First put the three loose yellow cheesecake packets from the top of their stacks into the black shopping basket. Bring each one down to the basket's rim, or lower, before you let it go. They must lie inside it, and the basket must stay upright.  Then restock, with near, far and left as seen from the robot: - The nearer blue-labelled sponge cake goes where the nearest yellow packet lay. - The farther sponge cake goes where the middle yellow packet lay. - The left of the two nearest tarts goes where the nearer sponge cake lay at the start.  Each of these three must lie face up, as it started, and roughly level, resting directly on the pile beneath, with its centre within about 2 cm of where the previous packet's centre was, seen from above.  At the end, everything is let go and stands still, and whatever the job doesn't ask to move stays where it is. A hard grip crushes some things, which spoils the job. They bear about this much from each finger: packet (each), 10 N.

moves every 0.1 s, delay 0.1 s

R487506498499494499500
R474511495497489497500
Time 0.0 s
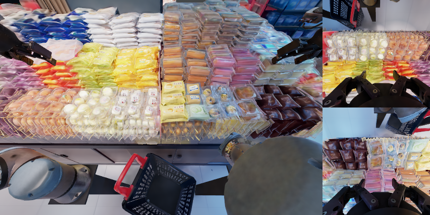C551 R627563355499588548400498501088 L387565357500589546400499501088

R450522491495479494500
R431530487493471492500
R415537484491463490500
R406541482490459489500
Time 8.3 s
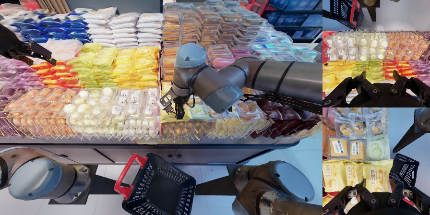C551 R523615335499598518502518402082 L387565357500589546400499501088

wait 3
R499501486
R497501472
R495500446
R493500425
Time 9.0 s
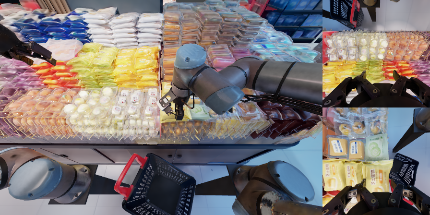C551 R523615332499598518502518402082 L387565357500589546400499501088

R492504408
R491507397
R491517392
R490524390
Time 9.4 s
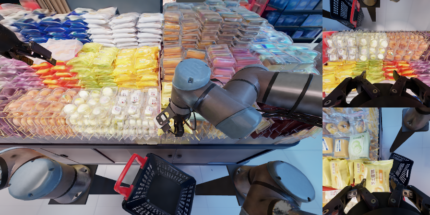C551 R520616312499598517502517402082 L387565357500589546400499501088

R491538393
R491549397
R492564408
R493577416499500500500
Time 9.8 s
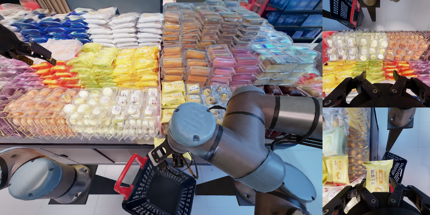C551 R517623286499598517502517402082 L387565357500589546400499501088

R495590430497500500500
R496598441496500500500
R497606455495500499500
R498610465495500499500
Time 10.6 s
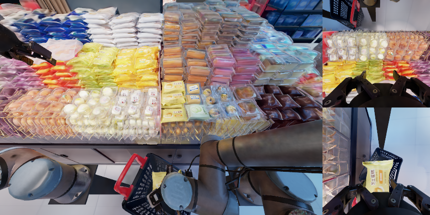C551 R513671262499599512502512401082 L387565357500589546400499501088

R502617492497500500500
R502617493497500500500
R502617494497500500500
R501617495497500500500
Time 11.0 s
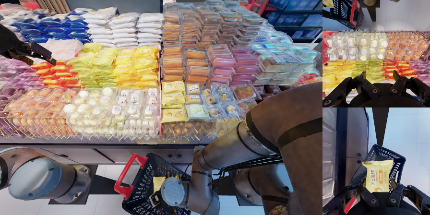C551 R513699260499600509502509400082 L387565357500589546400499501088

R502617495496500500500
R502617495496500499500
R502618494496500499500
R502618494497500499500
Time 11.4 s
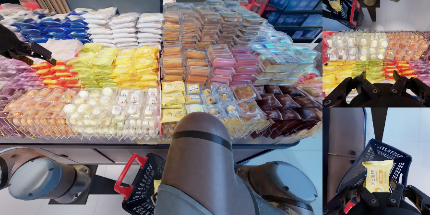C551 R513727259499600506503506400082 L387565357500589546400499501088

R501618494497500500500
R501618495497500500500
R501615495497500500500
R502611495497500500500
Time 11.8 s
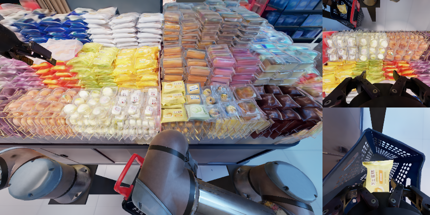C551 R512755257500600503503503400082 L387565357500589546400499501088

R502596496
R502581496497500500500
R502556497498500500506
R501535498499500500506
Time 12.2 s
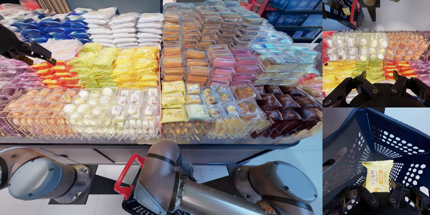C551 R512779256500600501503501400082 L387565357500589546400499501088

R501519499499500500506
R501509500500500500506
R501505500
R501502501
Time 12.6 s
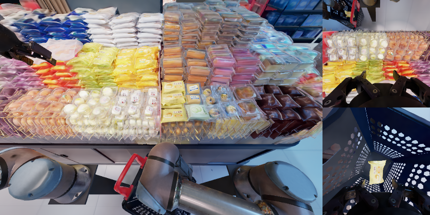C551 R512785256500600500503500400088 L387565357500589546400499501088

hold
hold
hold
hold
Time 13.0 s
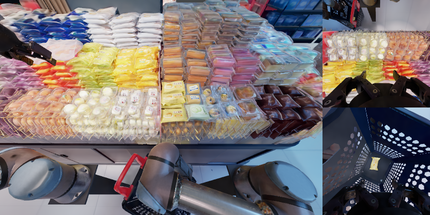C551 R513786256500600500503500400088 L387565357500589546400499501088

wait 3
R500485500
R500471501
R499445502
R499424503
R500407504
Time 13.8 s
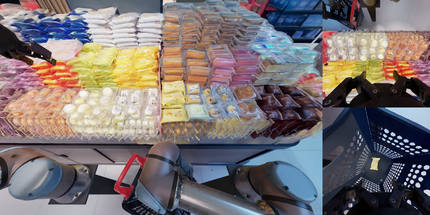C551 R513779256500600500503500400088 L387565357500589546400499501088

R501395504
R502389504500499500500
R502386504
R503384505
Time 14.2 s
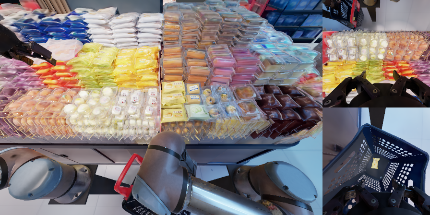C551 R513755257500600500503500400088 L387565357500589546400499501088

R503383505
R503383505500499500500
R503383504
R503383504
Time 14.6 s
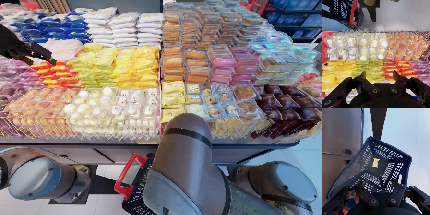C551 R513727258500600500504500400088 L387565357500589546400499501088

R504384504500499500500
R504384504
R504383504500498500500
R504383504
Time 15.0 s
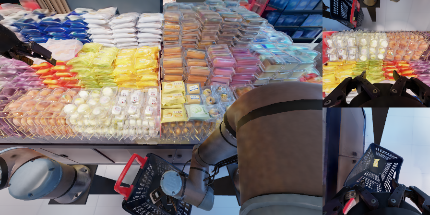C551 R513699260500600500504500400088 L387565357500589546400499501088

R504383504
R504383504
R503382504
R503382508
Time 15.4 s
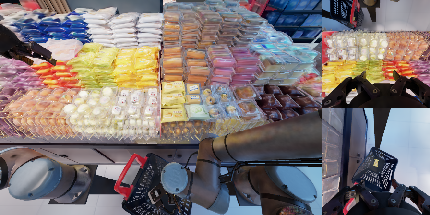C551 R514671261500600500506500400088 L387565357500589546400499501088

R504382512500499500500
R505385523
R506388533500498500500
R507396549
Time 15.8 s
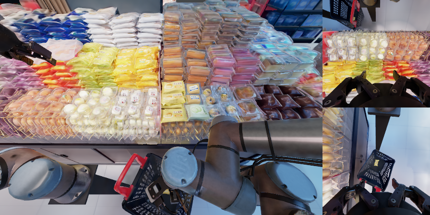C551 R514644264500600500506500400088 L387565357500589546400499501088

R507404563
R508420579
R509433590
R510451601
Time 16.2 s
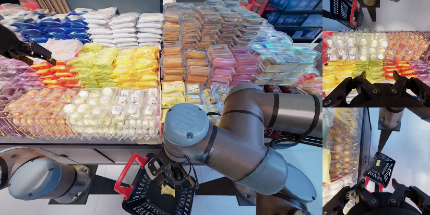C551 R515621278500600500507500400088 L387565357500589546400499501088

R510464607500499500500
R510477612
R510487615
R511493616
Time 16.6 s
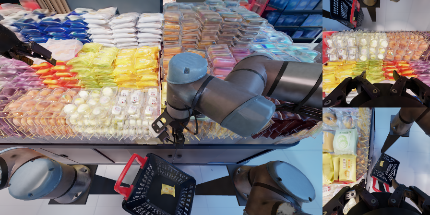C551 R518611303500600500508500400088 L387565357500589546400499501088

R511497617
R510498614
R510499611500499500500
R508505597
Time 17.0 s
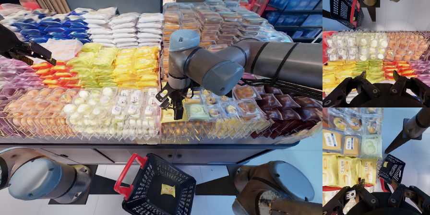C551 R520610331500600500508500400088 L387565357500589546400499501088

R507511584
R505521565
R503529550
R502524533
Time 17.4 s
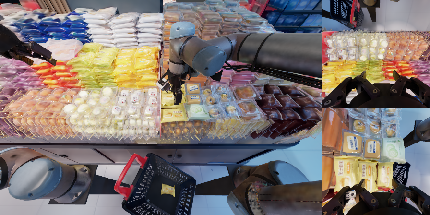C551 R522612351500600500509500400088 L387565357500589546400499501088

R501518520
R500510511
R500505506
R499503503
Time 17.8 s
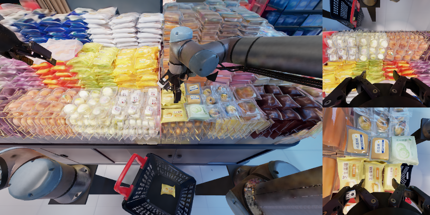C551 R523617358500600500509500400088 L387565357500589546400499501088

R499501501
R499501501
hold
hold
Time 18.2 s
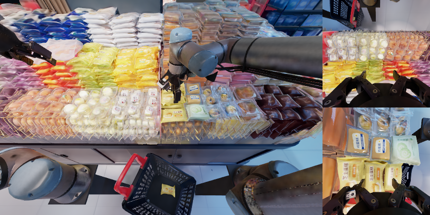C551 R522618358500600500509500400088 L387565357500589546400499501088

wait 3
R500500499502500500500
R500501499504500501500
R500502499506500501500
R501503499507500501500
R501504499508500501500
R501504499508500501500
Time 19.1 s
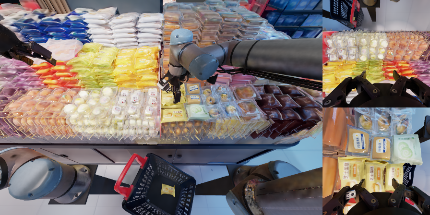C551 R522618358499600504509504401088 L387565357500589546400499501088

R501504499508500501500
R500504500509500501500
R500504500509499501500
R500504500509499501500
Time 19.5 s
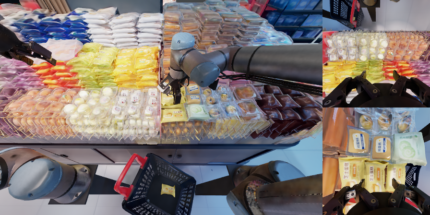C551 R522619358499599511509512401088 L387565357500589546400499501088

R501504499507499501500
R501504499507500500500
R501504500506500500500
R500504500506500500500
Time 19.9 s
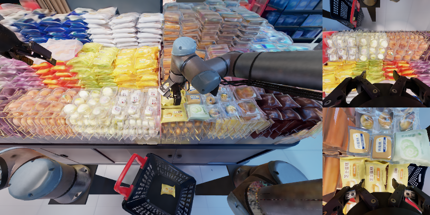C551 R522620359498598518510518402088 L387565357500589546400499501088

R500504501507500501500
R500504501507500501500
R500504501507500501500
R501504500507500501500
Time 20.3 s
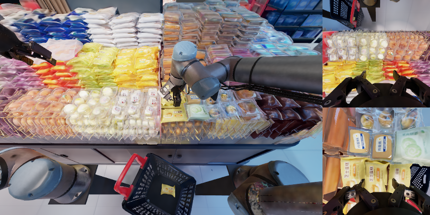C551 R522621359498597524509524403088 L387565357500589546400499501088

R501504500507500501500
R501504500507500501500
R500504500506500500500
R500504501506500500500
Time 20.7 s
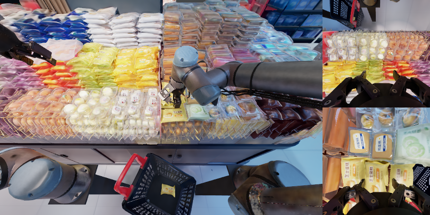C551 R522622359497596529509530405088 L387565357500589546400499501088

R500503501505500500500
R500503501503500500500
R501502501
R501502501
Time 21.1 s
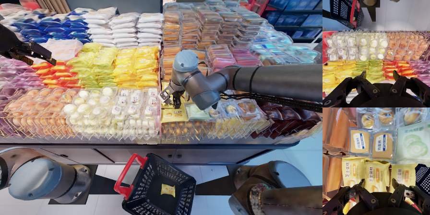C551 R522622360497594534509534406088 L387565357500589546400499501088

R501502502
R500501503
R500501503
R500500504
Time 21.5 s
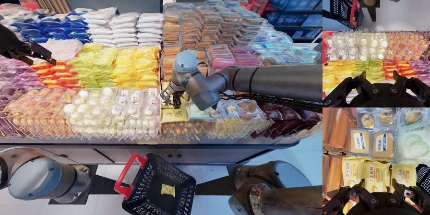C551 R522623360497594534509534406088 L387565357500589546400499501088

R500499504
R500498505
R500498504
R500498504
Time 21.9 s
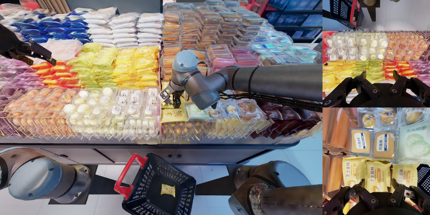C551 R522622361497594534509534406088 L387565357500589546400499501088

R500498504
R500499503
R501499503
R501500501
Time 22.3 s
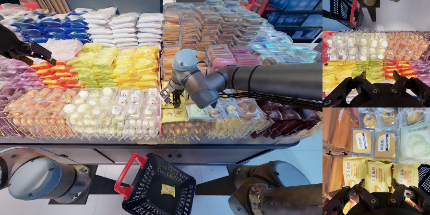C551 R522622361497594534509534406088 L387565357500589546400499501088

R501501500
R501502499
R501503498
R501503498
R501504498
R500504498
R500504498
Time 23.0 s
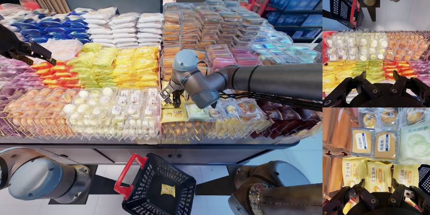C551 R522622361497594534509534406088 L387565357500589546400499501088

R500505498
R500505498
R500504497
R501503496
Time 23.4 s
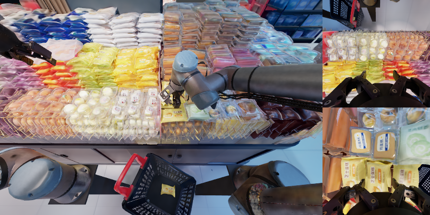C551 R522623361497594534509534407088 L387565357500589546400499501088

R501503496
R501502496
R501501496
R501500495
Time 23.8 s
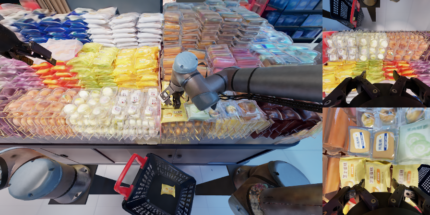C551 R522624360497594534509534406088 L387565357500589546400499501088

R501500495
R500500496
R500500497
hold
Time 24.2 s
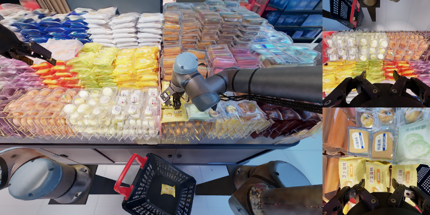C551 R522624360497594534509534406088 L387565357500589546400499501088

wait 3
R501499499490500499500
R500497498480500498500
R500495498471500497500
R500494498465500497500
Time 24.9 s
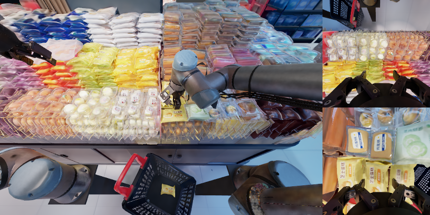C551 R522624359498596527510527404088 L387565357500589546400499501088

R500495499471501498500
R500496499480501499500
R500497500488501499484
R500499501494500500484
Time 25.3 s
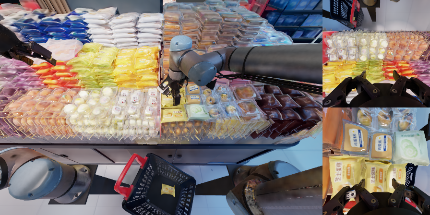C551 R522623358500600504510504401088 L387565357500589546400499501088

R500500502497500500484
R500500502
R500490501
R500480499
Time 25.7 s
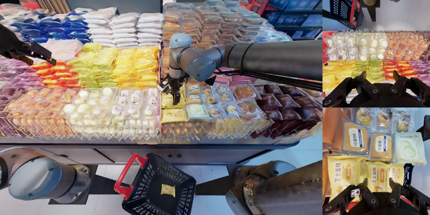C551 R522622358500600499509499400072 L387565357500589546400499501088

R500466498
R500453496
R500460497
R500471497
